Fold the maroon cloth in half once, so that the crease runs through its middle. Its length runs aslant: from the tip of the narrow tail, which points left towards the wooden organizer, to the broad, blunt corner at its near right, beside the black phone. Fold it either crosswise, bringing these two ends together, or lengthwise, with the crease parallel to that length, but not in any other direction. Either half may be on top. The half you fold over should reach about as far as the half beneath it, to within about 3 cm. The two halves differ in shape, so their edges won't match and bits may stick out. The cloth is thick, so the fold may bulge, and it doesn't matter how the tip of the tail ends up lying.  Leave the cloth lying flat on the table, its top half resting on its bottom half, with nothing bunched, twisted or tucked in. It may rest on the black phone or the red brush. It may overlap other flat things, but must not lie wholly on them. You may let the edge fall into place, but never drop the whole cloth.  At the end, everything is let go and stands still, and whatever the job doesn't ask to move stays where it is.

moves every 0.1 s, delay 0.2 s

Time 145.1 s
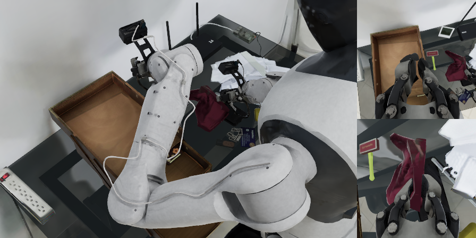C550 R533770495443568546580532552016e645713449 L465693458455562564582501557000e475686347

L486501489500498500500
L486501490
L485501490500498501500
L487501491
L490501493500498500500
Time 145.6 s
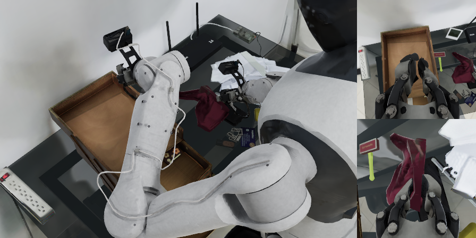C550 R533770495443568546580532552016e645713449 L456692451452561563580501560000e474686340

L492501494
L493502495
L492502495500499501500
L492501495e497496492
L493501495e497495493
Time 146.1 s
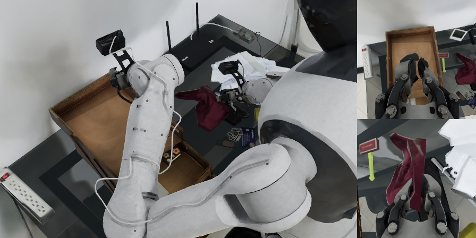C550 R533770495443568546580532552016e645713449 L452693448451561562579501562000e474686337

L495500497
L498499499
hold
hold
R496497498503498496500
